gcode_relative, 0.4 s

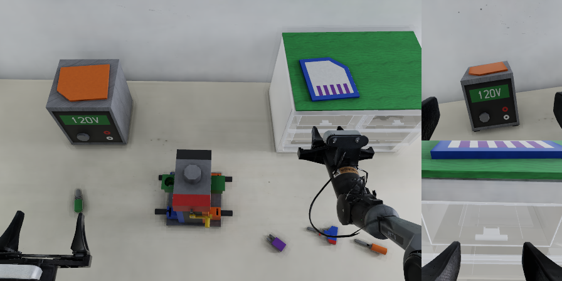R 435 -271 179, 96 2 -28, 2 -100 0, 52. L 187 297 262, 100 1 6, 1 -99 -12, 99. Camera 4 4 865, 51 0 -86, 1 -100 0

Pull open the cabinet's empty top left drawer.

T1 G91 G1 X0.3 Y-0.2 Z0.0 A0.0 B0.0 C0.0 S50.3
